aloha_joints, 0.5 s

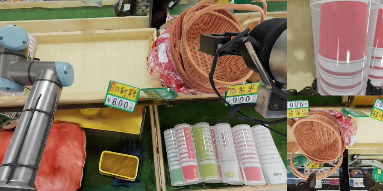R joints 92 -110 63 -101 -92 1, 395 -165 807, 85 0 -53, 0 100 0, 88. L joints 85 -75 71 -114 -59 6, 717 517 459, 45 48 -76, -9 87 49, 79. Camera 94 21 1046, 59 -3 -81, -6 -100 0
[1.491, -1.304, 1.236, -1.991, -1.038, 0.096, 0.90, 1.612, -1.920, 1.097, -1.759, -1.608, 0.024, 1.00]

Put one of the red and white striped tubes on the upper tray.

[1.488, -1.305, 1.227, -1.978, -1.036, 0.093, 1.00, 1.612, -1.920, 1.097, -1.759, -1.608, 0.024, 1.00]
